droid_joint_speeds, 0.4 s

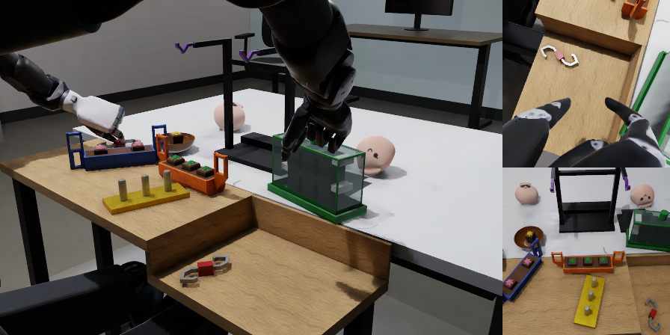R joints -90 -68 120 7 47 -12 4, 464 -284 151, -16 47 -87, 94 33 0, 35, tips -4 92 169, -5 145 186, -15 93 120, -33 96 122, -55 97 119. L joints -65 57 -110 38 54 -7 49, 525 338 19, 56 14 -82, 24 -97 0, 14, tips 0 113 157, 0 152 167, 8 104 106, 27 105 107, 46 109 110. Camera -155 -801 418, 67 66 -34, 70 -72 -1

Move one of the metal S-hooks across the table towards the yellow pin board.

[0.00, 0.00, 0.00, 0.00, 0.00, 0.00, 0.00, 0.63, 0.000, 0.000, 0.000, 0.000, 0.000, 0.000, 0.000, 0.000, 0.000, 0.000, 0.000, 0.000, 0.000, 0.000, 0.000, -0.39, 0.42, 0.02, -1.27, -0.10, 0.18, -0.94, 1.00, 0.000, 0.000, 0.000, 0.000, 0.000, 0.000, 0.000, 0.000, 0.000, 0.000, 0.000, 0.000, 0.000, 0.000, 0.000]
